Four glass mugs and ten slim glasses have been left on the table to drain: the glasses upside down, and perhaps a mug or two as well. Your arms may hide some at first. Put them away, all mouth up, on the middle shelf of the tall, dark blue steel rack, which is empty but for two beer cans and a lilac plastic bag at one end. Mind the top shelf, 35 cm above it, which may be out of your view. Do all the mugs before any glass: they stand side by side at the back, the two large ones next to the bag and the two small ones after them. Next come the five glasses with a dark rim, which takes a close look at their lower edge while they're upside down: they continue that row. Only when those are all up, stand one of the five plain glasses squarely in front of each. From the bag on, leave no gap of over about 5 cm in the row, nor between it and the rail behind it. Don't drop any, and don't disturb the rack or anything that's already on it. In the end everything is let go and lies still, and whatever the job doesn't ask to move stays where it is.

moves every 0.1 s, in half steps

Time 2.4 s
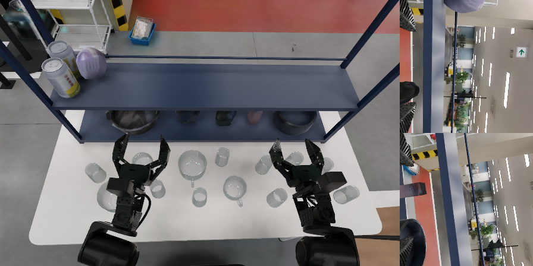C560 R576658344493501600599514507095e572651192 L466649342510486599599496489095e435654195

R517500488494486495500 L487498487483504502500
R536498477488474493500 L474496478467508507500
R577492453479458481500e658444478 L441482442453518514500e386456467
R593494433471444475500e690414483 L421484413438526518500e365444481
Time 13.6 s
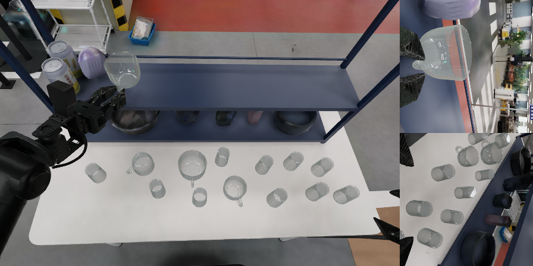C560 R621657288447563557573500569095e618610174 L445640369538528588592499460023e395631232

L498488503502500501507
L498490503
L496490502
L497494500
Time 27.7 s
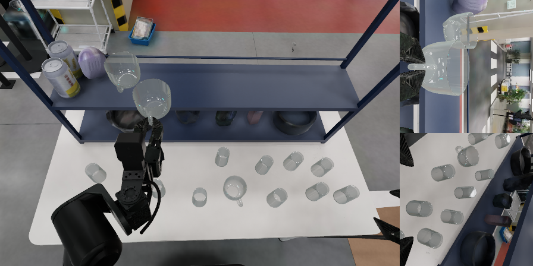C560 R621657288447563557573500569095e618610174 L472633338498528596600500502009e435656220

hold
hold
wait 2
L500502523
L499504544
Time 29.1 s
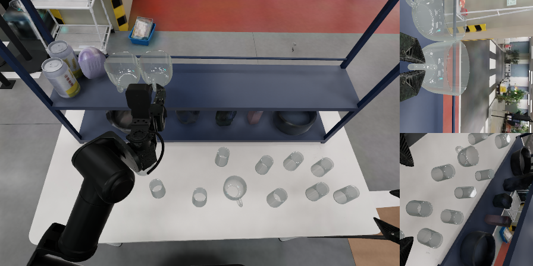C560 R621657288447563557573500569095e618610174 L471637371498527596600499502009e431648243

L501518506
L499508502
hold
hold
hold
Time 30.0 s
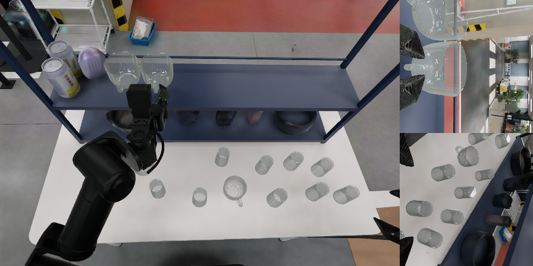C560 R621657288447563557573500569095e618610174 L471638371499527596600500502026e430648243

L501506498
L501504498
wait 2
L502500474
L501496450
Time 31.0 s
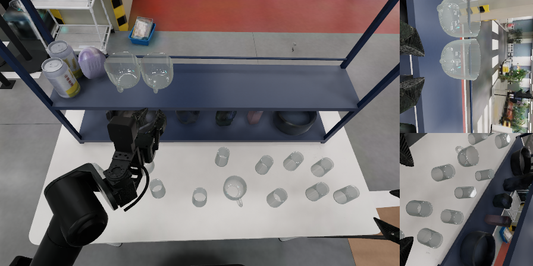C560 R621657288447563557573500569095e618610174 L469640347518529594598498482038e413646223

L391572418491550508529
L399588422488544509519
L409606425485536509516
L411610429487528510510
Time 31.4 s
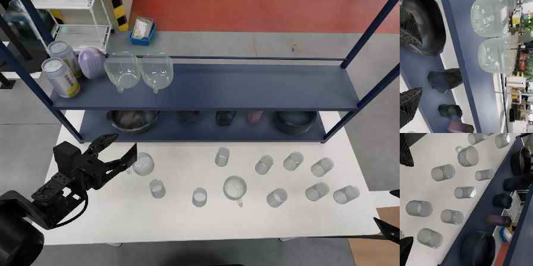C560 R621657288447563557573500569095e618610174 L451657332546536581587500451064e389627201

L421610429488522509507
L423608430489518507500
L438594439491514505500
L447580451491510505500
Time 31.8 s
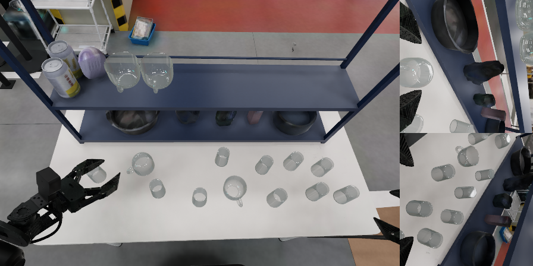C560 R621657288447563557573500569095e618610174 L438676319555543572579500439068e386621192

L465552467495506504500
L473536479498504503500
L489516489
L498506496
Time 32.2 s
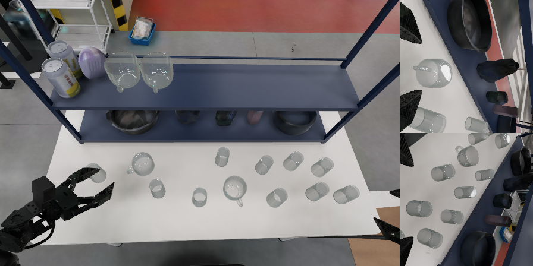C560 R621657288447563557573500569095e618610174 L434683315556546569578500437068e386620191

hold
hold
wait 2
L512508514506500495489
L524520528513500490489
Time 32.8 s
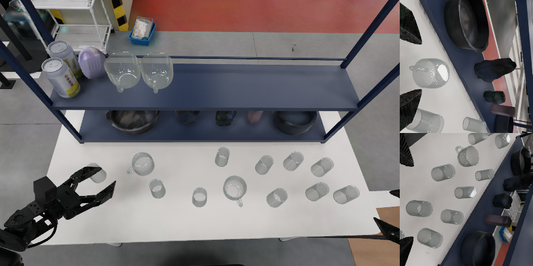C560 R621657288447563557573500569095e618610174 L435684317557542571578501437064e389623192

L532536537515498484472
L537538547518498483477
L534548544518498483473
L528554539517498485483
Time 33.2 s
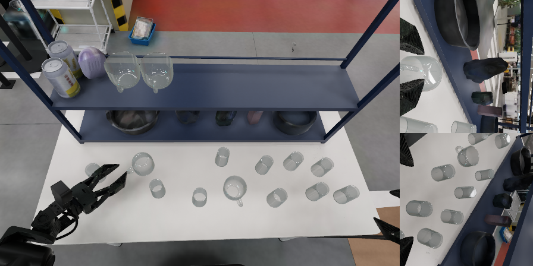C560 R621657288447563557573500569095e618610174 L442692325560526575578501437034e400638198

L516560525511498489489
L508556516509498492495
L501548511506498495500
L501540508
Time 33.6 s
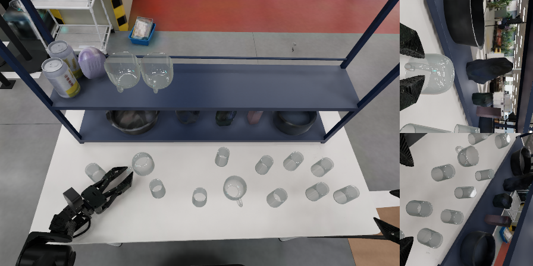C560 R621657288447563557573500569095e618610174 L444703327561518577578500438027e410646205

L498520506
L498506503
hold
hold
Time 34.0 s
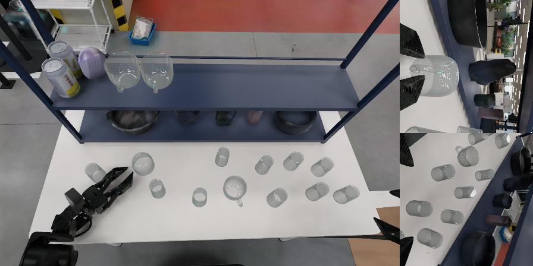C560 R621657288447563557573500569095e618610174 L444704328561518577579500438027e411647207

hold
L500500500501500498473
L500500500501500498473
L499500502500500500482
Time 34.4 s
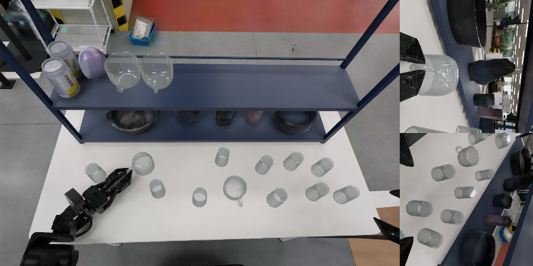C560 R621657288447563557573500569095e618610174 L444704328561517577578500438010e411647207

L500500500500500500491
L500500500500500500491
L500500500500500500491
L500478497
L501454496502498501491
L506414495513496510491
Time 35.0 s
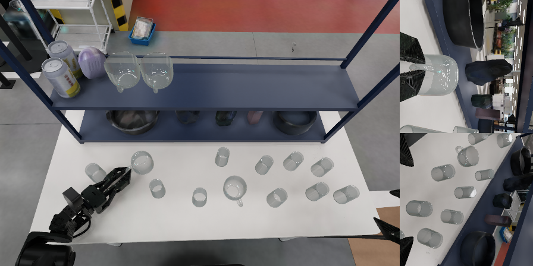C560 R621657288447563557573500569095e618610174 L444699327559518579580502439010e408645203

L516390495519496518491
L534376496533498533491
L545372497544500544491
L559372503554500557491
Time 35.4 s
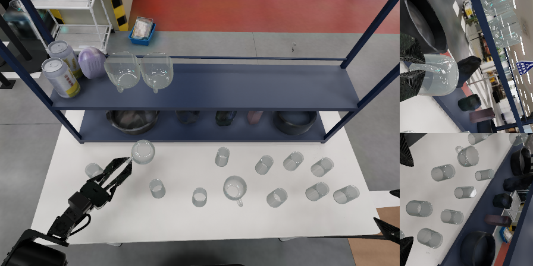C560 R621657288447563557573500569095e618610174 L451676328552513584575541447010e402639195

L564376506560496569491
L569372508560494572491
L569372508559492574491
L572378508557490577491e519518505
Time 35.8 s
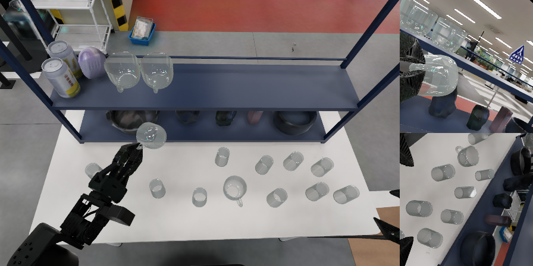C560 R621657288447563557573500569095e618610174 L462653330542503591535591480010e401637193

L574384509554488577491e528528519
L570402511546486574491
L546438506528492542491
L545444507527490544491
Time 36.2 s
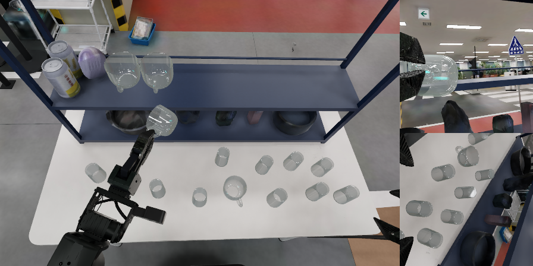C560 R621657288447563557573500569095e618610174 L473638332534496594489599509010e406643198

L527462508521490539491
L544460509524490547491
L547456514534480577491
L559464518535478585491
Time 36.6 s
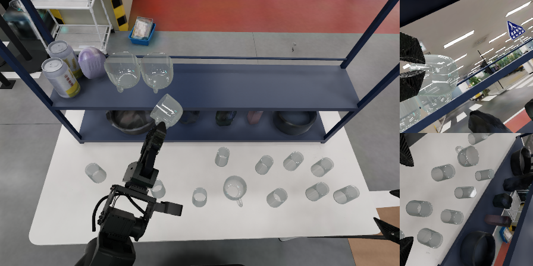C560 R621657288447563557573500569095e618610174 L480630335525490596442578524010e411647205

L557478521532476586491
L551496522526476581491
L547506521521478577491
L538514519515480565491
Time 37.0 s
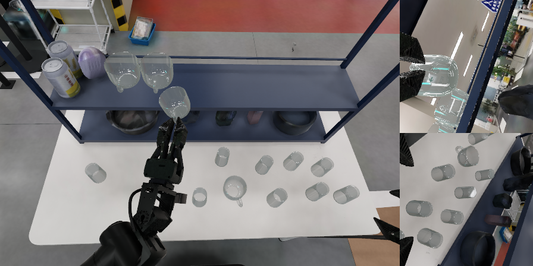C560 R621657288447563557573500569095e618610174 L489630339516485598405526519010e417650216

L531516516512484553491
L521514512507490536491
L514510508504492524491
L506502505503496512491
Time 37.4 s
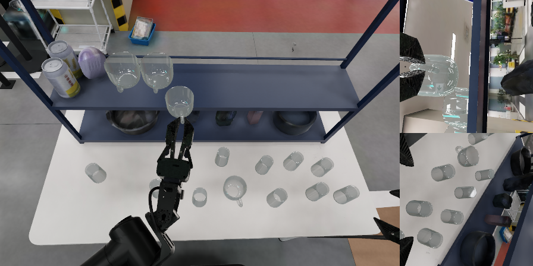C560 R621657288447563557573500569095e618610174 L493633340512483598401501513010e419651221

L506498502e492494517
L502496501e492494514
L499494502
L499494502
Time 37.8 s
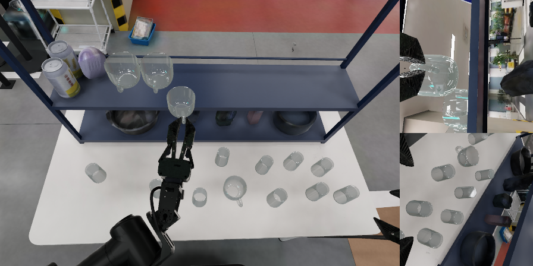C560 R621657288447563557573500569095e618610174 L494633341513483598401500513010e418650223

L499496502
L499496502
L499496502
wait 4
L503502522
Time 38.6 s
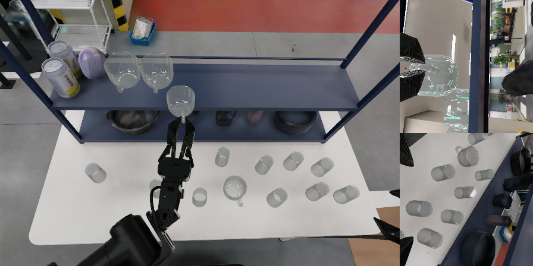C560 R621657288447563557573500569095e618610174 L494633342513483598401500513010e419650224

L506502545
L509502580
L512504605e537492579
L510502614e539486586
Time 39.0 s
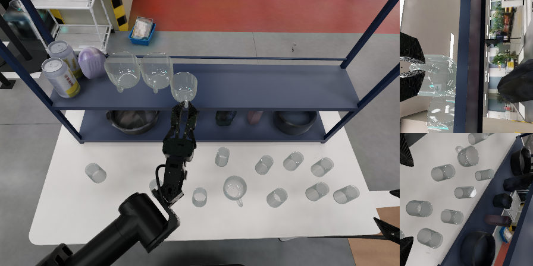C560 R621657288447563557573500569095e618610174 L495635358512484598401500513010e425650234

L514500609
L513504588
L506508573
L504516544e515484539
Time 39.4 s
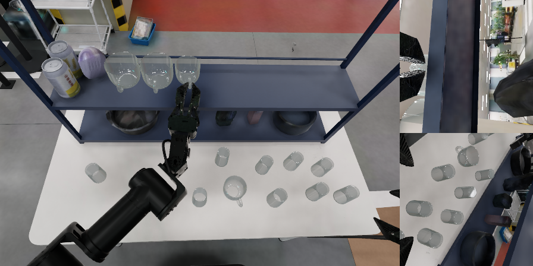C560 R621657288447563557573500569095e618610174 L497636375512483598401500513010e433647245

L501520521e503486525
L505516506
L503508502
hold
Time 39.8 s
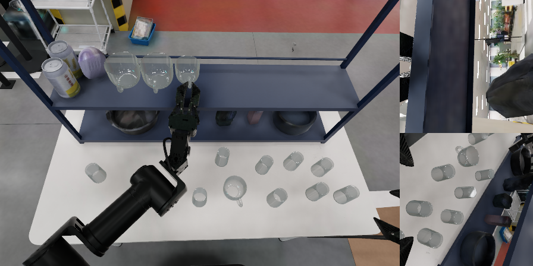C560 R621657288447563557573500569095e618610174 L497638377512483598401500512010e433646248

hold
L504502498
L504502498
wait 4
L500500500500500500520
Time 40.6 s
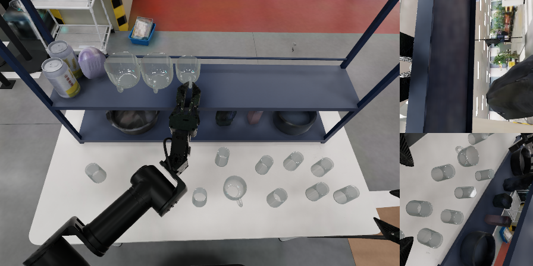C560 R621657288447563557573500569095e618610174 L498638377512483598401500513011e433646248

L500500500500500500520
L500502500500500500517
L500502500500500500507
hold
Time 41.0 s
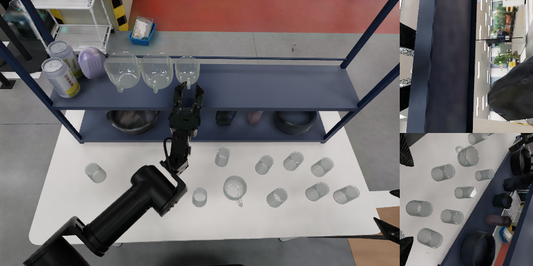C560 R621657288447563557573500569095e618610174 L498638377513483598401500513028e433646248

hold
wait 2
L497498475
L494496449
L489492410493504477500
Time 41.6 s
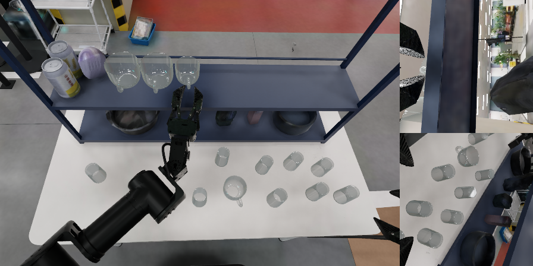C560 R621657288447563557573500569095e618610175 L497637370512483598401503513028e430647243

L487488386488508453500
R477508507500494503500 L458504404482508425500
R453518512500490503500 L427526434475506405500
R411530520505488504489 L395542466475498402500
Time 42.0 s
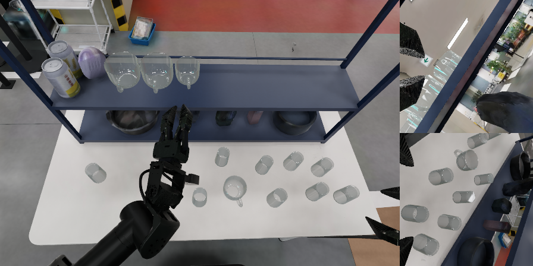C560 R614660290444562555570500572094e617611175 L487639354510491599421559514028e425652226

R380540524506486505489 L381554484473494401500
R361546516507492508484 L372556492476490400500
R356548510505500509488 L372550489479488403500
R352548494507510511489 L371544474480488401500
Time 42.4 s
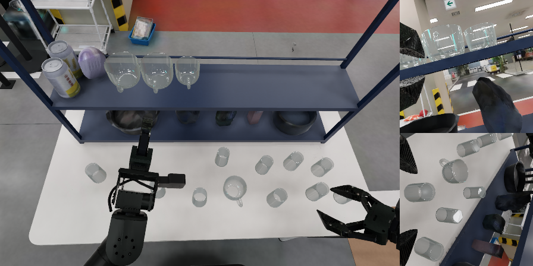C560 R588669293441557557569499572078e612616172 L463651351504505600485599496028e423653210

R353546487507518511493 L369534460483488401500
R354544473506530512494 L367526443484486404500
R355542466509538512500 L371520435485488408500
R408524472504522511500 L416506458493492447500
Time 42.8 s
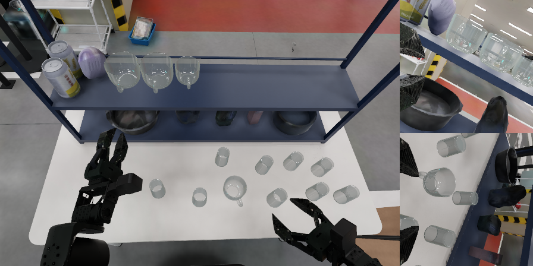C560 R562678290452550572583498556072e594620160 L440657341503515599550585486028e421649192

R424518471503522510500 L411506449492490448500
R426522475506534502500 L404510428488490417500
R417520466503528510500e460476467 L372510414485484415500e513466411
R441514475501520508500e500478487 L375506410485486418500e506462424
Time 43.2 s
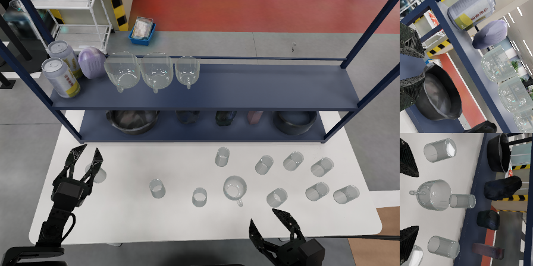C560 R550681286467546583593499537072e584618153 L422660327508521597590540484028e424645178

R468512483500508503500 L396502422487490435500
R485506491 L409502432488488447500
Re533494510 L437500451489490461500e492476471
Re539494512 L452496468494492475500e474474478
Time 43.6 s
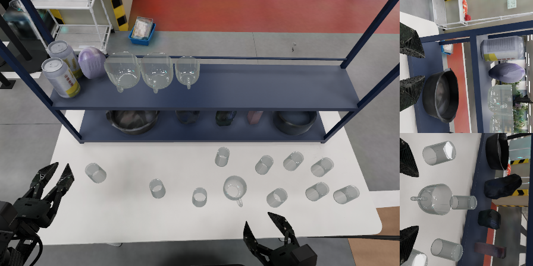C560 R547682284469545584594500535072e586616153 L406660315510525596599503489028e425640170

R495502496 L479500484497498490500
L492504494
hold
hold
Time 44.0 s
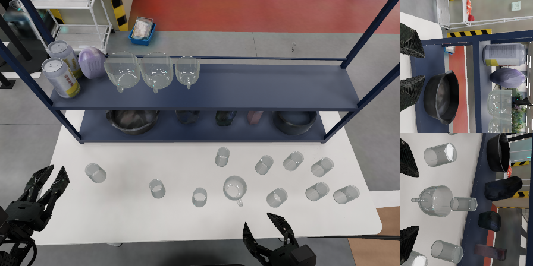C560 R547683284468545583593500536072e588616154 L404660314510526596599500489028e423639169

hold
hold
hold
hold
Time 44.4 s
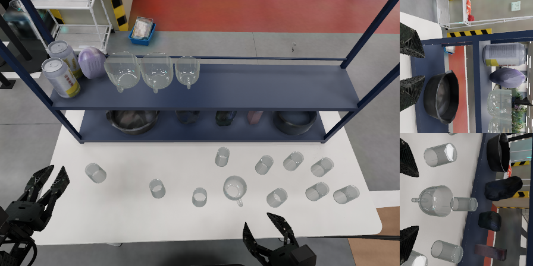C560 R547683284468545583593500536072e589616154 L405660314510526596599500489028e423639169

hold
R494520511503500502488
R490540523508502503488
R485562536514504505474
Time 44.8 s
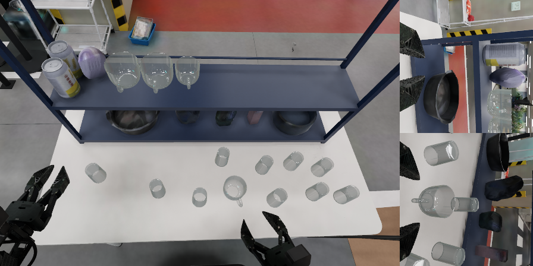C560 R546688287468541585594500535061e588621157 L405660314510526596599500489028e423639169

R480572545518506506480e487574553
R480568548515506507481e495572562
R476556550514500505490
R483538545510500503494
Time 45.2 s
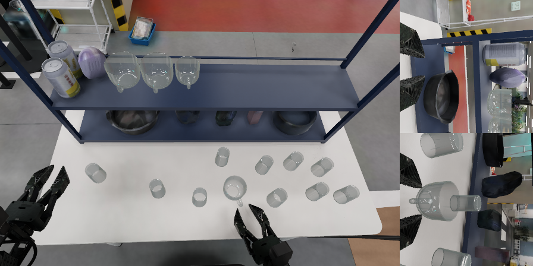C560 R542701295469531590595500532040e585634167 L405660314510526596599500489028e423639169

R486526537509500502500
R490510523e508520529
R497502510e515506517
R498498503
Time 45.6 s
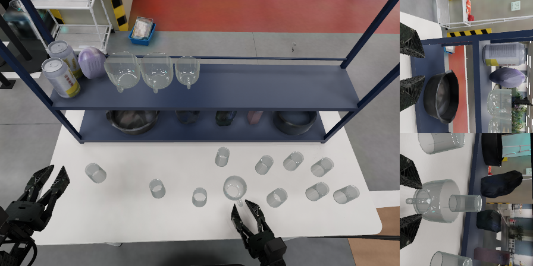C560 R541703299469528591595500532039e585638172 L405660314510526596599500489028e423639169

R498498503
R499498504
R499498504
hold
